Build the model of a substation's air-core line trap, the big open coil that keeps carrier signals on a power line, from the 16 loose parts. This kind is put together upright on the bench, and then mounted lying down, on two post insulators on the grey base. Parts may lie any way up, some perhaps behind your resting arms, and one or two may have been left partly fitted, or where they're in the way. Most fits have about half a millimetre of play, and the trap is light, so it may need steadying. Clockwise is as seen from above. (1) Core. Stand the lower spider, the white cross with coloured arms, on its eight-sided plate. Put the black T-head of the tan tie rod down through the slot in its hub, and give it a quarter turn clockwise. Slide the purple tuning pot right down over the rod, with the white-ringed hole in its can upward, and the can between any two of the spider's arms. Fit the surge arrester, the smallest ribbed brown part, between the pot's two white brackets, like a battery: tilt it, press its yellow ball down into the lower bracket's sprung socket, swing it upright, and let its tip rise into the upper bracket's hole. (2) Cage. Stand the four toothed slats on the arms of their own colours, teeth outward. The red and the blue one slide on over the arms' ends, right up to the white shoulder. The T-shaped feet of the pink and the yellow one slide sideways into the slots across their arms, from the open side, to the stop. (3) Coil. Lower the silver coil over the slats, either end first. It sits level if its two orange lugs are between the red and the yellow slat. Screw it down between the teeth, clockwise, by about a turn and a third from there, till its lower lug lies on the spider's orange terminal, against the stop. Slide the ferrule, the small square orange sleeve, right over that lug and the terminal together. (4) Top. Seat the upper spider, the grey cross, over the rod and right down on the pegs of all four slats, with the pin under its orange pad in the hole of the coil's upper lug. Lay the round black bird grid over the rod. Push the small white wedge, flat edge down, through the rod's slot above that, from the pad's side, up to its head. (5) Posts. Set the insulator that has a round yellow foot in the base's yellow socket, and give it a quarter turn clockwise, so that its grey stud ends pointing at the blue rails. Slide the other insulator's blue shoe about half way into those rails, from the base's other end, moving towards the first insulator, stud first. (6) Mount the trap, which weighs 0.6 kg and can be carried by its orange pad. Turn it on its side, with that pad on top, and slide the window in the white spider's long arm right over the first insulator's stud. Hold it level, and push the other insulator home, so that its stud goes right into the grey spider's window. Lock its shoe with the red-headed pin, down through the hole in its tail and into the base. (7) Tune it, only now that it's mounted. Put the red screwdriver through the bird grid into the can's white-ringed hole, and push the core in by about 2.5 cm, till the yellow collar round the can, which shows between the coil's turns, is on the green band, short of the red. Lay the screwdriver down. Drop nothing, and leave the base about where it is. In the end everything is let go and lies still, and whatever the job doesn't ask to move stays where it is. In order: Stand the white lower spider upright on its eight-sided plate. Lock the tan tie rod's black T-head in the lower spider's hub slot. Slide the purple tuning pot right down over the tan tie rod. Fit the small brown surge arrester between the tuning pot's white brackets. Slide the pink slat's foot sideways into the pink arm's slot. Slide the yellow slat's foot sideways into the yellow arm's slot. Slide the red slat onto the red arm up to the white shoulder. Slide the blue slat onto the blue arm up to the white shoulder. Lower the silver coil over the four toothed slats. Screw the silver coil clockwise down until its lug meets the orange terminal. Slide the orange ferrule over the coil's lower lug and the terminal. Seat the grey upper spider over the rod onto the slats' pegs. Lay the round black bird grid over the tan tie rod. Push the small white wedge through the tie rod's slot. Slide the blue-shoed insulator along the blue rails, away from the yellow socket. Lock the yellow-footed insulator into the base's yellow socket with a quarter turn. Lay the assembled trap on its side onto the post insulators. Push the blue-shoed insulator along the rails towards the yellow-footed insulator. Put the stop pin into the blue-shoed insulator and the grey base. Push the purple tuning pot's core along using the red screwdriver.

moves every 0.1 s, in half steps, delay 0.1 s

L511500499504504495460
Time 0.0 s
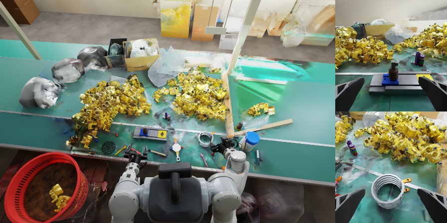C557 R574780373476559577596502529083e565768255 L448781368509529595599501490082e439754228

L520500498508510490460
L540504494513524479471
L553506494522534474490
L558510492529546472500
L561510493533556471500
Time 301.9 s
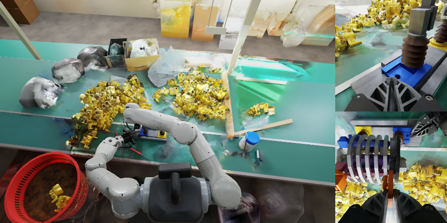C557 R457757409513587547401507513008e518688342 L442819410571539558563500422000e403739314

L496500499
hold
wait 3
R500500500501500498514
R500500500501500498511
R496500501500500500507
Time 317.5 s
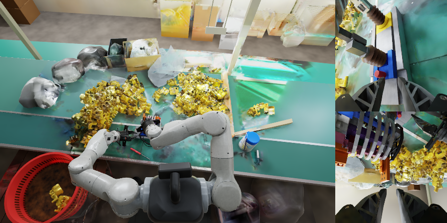C557 R457746400465555576410502457018e547670345 L437809398565568534479559422020e392722309

R454500575e451524502 L492494487533560532500
R463500559 L496492486531560527500
R476500539 L495492490528558522500
R486502523 L496492492527556520500
R492502510 L494492492525554519500
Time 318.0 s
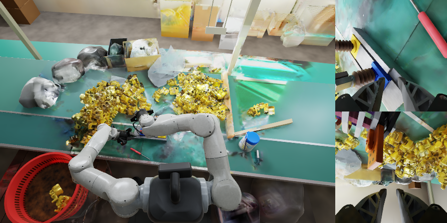C557 R448746415465553577409502458018e538676346 L435809393560577519429563468020e392720311

R497502503 L497492491524552517500e508476522
L496492492523554512500e509470528
L493496489523558514500
L491496489525562513500
L494496485526568511500
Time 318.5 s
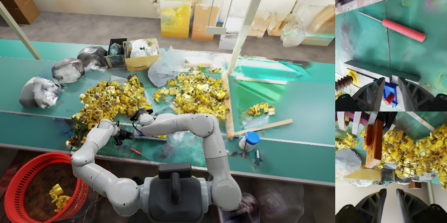C557 R447746416465553577409502458018e537676346 L434808390556583506419553524020e395716317

L492496485524570510500
L492496485523572508500e526476536
L491496484522572503500e528480537
L489498484520572503500
L489500482519572500500
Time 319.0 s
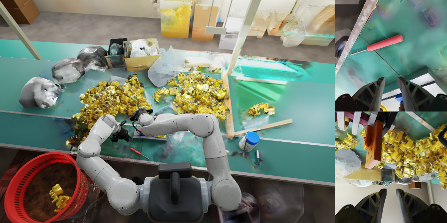C557 R447746416465553577409502458018e537676346 L433808385549586489453537580020e401712325

L491500482520574496500
L489500482517572493500
L492502480515572492500
L492508478513564492500
L492508478510556491500e526498522
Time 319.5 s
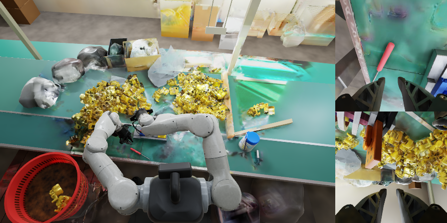C557 R447746416465553577409502458018e537676346 L432808381542587474517521596020e407712331

L493508483507546492500e525498519
L495506490506536494500
L498516487504522495500
L504528482501512498500
L504526487
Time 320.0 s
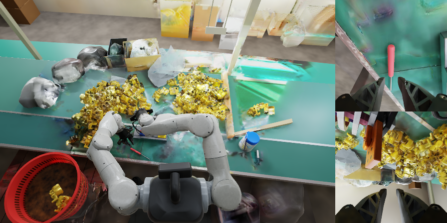C557 R447746416465553577409502458018e537676346 L432811377538586466549513586020e412714335

L506522489
L500512494e508496507
L499504497e508494507
L495498503
L497498501
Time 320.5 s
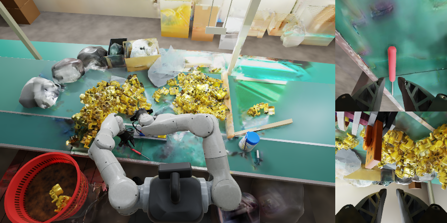C557 R447746416465553577409502458018e537676346 L433815375538586465550513586020e413715336

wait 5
L501510496500500500505
L504520493500500500505
L511536485
L514546484
L511540485
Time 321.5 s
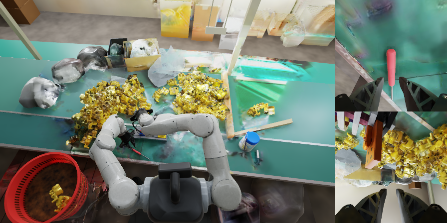C557 R447746416465553577409502458018e537676346 L435819374537586465550513586024e414717336

L508528490
L506520494
L504516493
L502508494
L501504498
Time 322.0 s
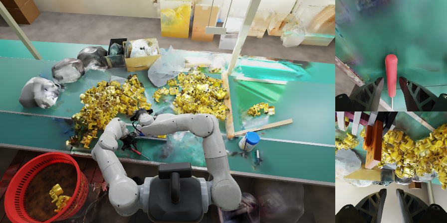C557 R447746416465553577409502458018e537676346 L436825372537586465550513585024e416720336

hold
hold
hold
hold
hold
L501500498500500500476
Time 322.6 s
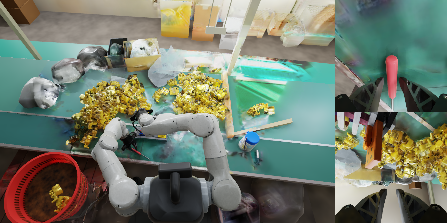C557 R447746416465553577409502458018e537676346 L436825372537586465550513585024e416720336

L501500498500500500476
L500500500501500503488
L497500503501500503488
L497500501500500500488
hold
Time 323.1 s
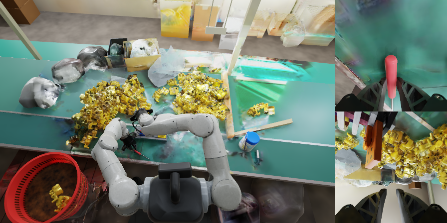C557 R447746416465553577409502458018e537676346 L436825372537586465550513585013e416720336

hold
hold
hold
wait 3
L499488502
L499476502
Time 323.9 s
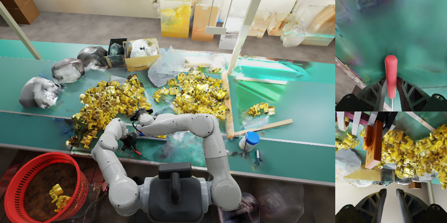C557 R447746416465553577409502458018e537676346 L437825371537586465550514585013e415719335

L496446505504498499490
L494424504506496500490
L494398513514494496490
L492384516521492494490
L490376522523488493490
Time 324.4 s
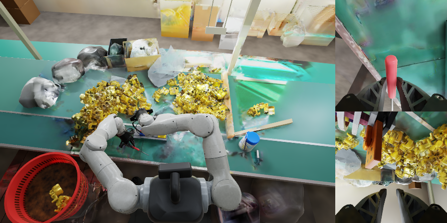C557 R447746416465553577409502458018e537676346 L435807374539588473547506588013e405705329

L495374521523486493490e450420430
L489376526528486493490e455432426
L486376529528486491490
L480384540528484491490
L476390551528484491490
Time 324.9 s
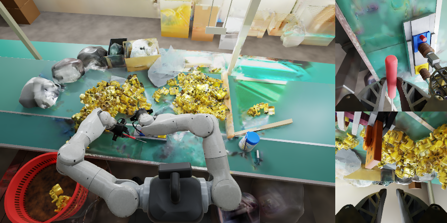C557 R447746416465553577409502458018e537676346 L431775382547588500534482592013e392689312

L465420573527486488490
L455450590527486488490
L443490601524484491490
L441512605522486491490
L449536588518488491490
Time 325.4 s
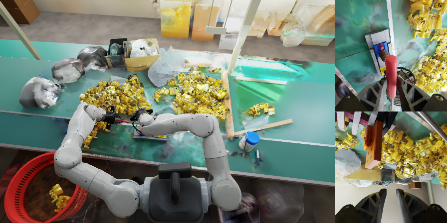C557 R447746416465553577409502458018e537676346 L422761403554580527519457588013e392689311

L456548574515488494490
L478552545508492496490e526530542
L498546525505496497490
L506534508
L507522498
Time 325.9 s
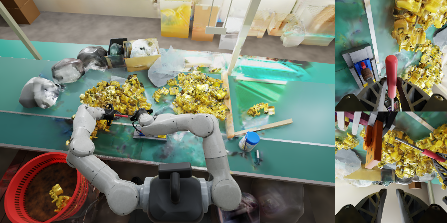C557 R447746416465553577409502458018e537676346 L417772417555574538511448584013e398696322

L504510499
L503506499
hold
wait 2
L504502499494500498490
L511502499489502496490
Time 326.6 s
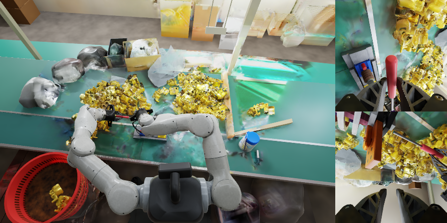C557 R447746416465553577409502458018e537676346 L418774417556574538511448585013e399697323

L515502499489502496490
L516502501491500497490
L528502499
L537500498
L541498493
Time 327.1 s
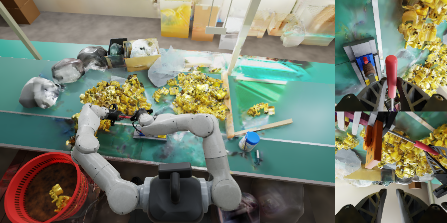C557 R447746416465553577409502458018e537676346 L423775417558575531511455589013e401698326

L539498492
L530498493
L520496496
L507498498
hold
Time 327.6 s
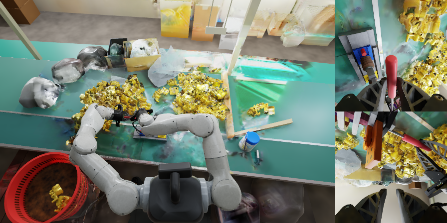C557 R447746416465553577409502458018e537676346 L431775415558575531511455589013e400695325

hold
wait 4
L502498501501500503490
L503498499501498504490
L505498497500498506490
L505500497500498506490
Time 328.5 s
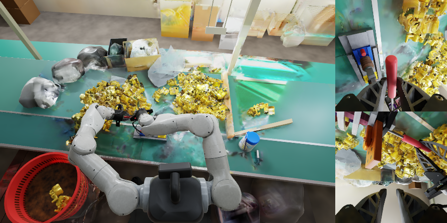C557 R447746416465553577409502458018e537676346 L431775415556577532511455589013e400694324

L504498499
hold
hold
hold
L503500499
L504500499
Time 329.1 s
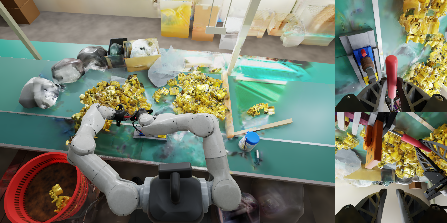C557 R447746416465553577409502458018e537676346 L432774415554578532511455589013e400693324

L509500499
L509500499
L509500499
L509500499
L509500499500498500490
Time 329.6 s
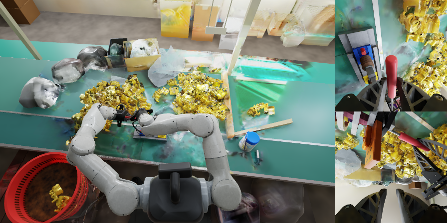C557 R447746416465553577409502458018e537676346 L434774415554578533511455589013e399693323

L509500497
L507500498
L504500499
hold
hold
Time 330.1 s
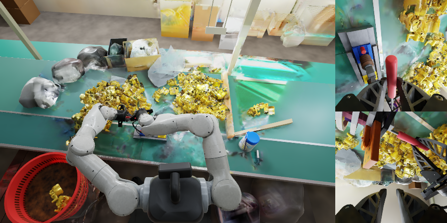C557 R447746416465553577409502458018e537676346 L435775415554578533510455589013e399692323

hold
L506500500
L511500499
L515500499
L518500498
L518498498
L518498498
L516500497
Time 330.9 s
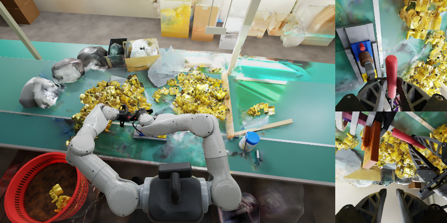C557 R447746416465553577409502458018e537676346 L438775414554578533510455589013e399692323

L515500499
L509500499
L504498499
hold
hold
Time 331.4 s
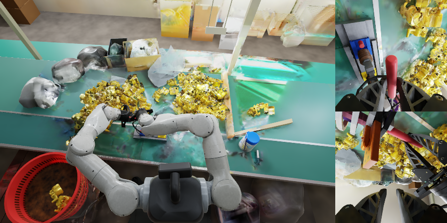C557 R447746416465553577409502458018e538676346 L440775414554578533510455589013e399691323

hold
R513502498 L489500502
R525502496 L476500502
R556504491 L454502506
R578506486 L439504507
R606510481 L430504508
R620512475 L432502509
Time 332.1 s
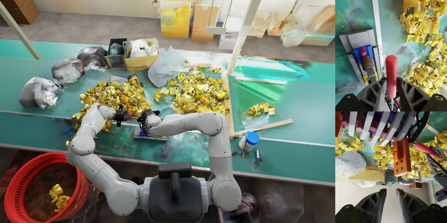C557 R460747414465553577409502458018e548673346 L431774415554577532511455589013e399693323

R628514476 L430502508
R627514475 L430502508
R615512478e577472467 L454486487495500503490
R602510479e564476467 L478470465492504504490
R583506486 L515460436486510504490
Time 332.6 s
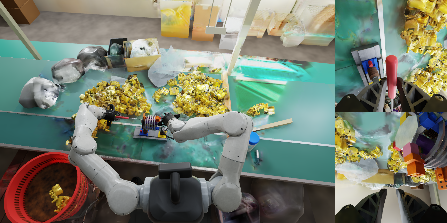C557 R491750409465553577410502457018e570666341 L417772414554579530512457590013e399695323

R567506489 L540462408479512506490
R543504491 L559478393477516507490
R527502494 L562500386474520508490e486458459
R509500497 L554550396472522507490e505478497
L544586413470520509490
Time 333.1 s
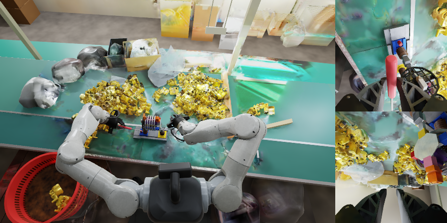C557 R503752407465553577409502458018e580664336 L427769390551586507526477594013e395686314

L531614434469520511490
L521626450471520511490
L513632462473518510490
L511632468476516509490
L508618475481514506490
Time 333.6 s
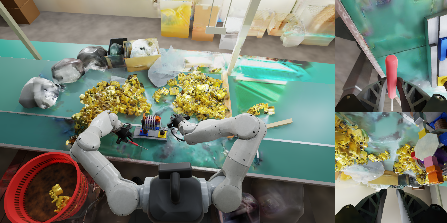C557 R504752407465553577409502458018e580664336 L435798375542588476544503590013e404695328

L504604480484512505490e562578548
L501582490490506505490e549566531
L494568492496502505490
L495546496
L498534499
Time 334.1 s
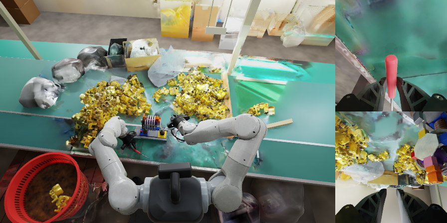C557 R503751407465553577409502458018e580664336 L437820371537586465550513585013e416712338

L499524502
L500520500
L500510500
L500504500
hold
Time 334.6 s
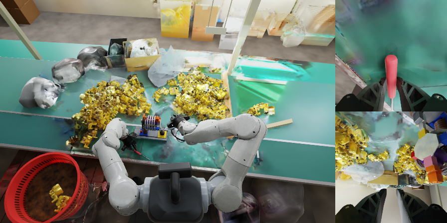C557 R503751407465553577409502458018e580664336 L436825371536586465550513585013e418717338

hold
hold
L501502498498500499514
L501502498498500499514
L498502499500500500511
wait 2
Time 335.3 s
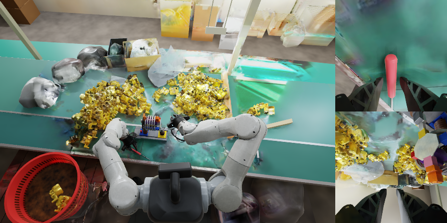C557 R503751407465553577409502458018e580664336 L437825371537586465550513585026e418717338

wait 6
L497488503
L494476506
L485448518
L479430525
L480430529
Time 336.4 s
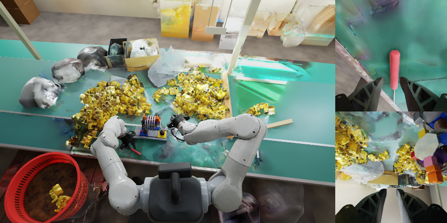C557 R503751407465553577409502458018e580664336 L434818373536586464550514585026e417714338

L486440523
L490460516
L496474513
L500486506
L500492506
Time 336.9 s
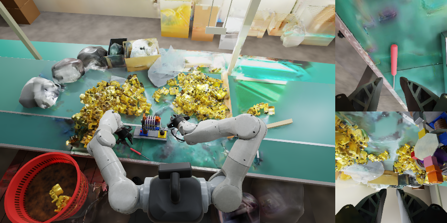C557 R503751407465553577409502458018e580664336 L430807377536586464550514585026e415708337

L501498503
hold
hold
hold
hold
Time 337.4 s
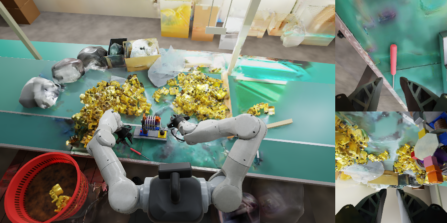C557 R503751407465553577409502458018e580664336 L430807377537586465550514585026e415708337

hold
hold
hold
hold
hold
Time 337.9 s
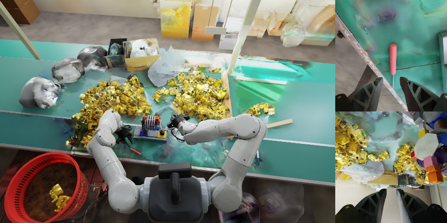C557 R503751407465553577409502458018e580664336 L430807377537586465550514585026e415708337

hold
hold
hold
hold
hold
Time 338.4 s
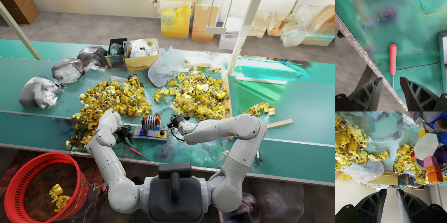C557 R503751407465553577409502458018e580664336 L430807377537586465550514585026e415708337

done
